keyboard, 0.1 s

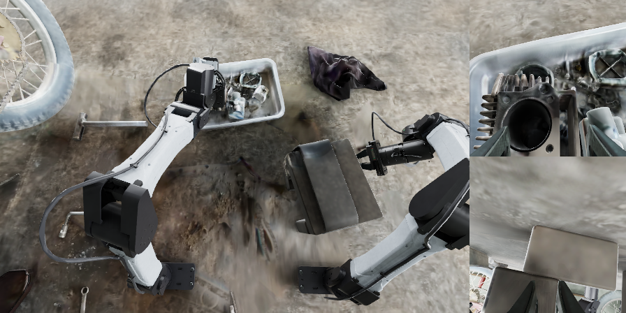R 336 665 180, -74 67 -1, 19 20 -96, 16. L -99 577 413, 8 62 78, 99 1 -11, 54. Camera 726, -4 95 30, 100 5 0

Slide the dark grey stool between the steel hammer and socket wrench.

R> x1 L> r1
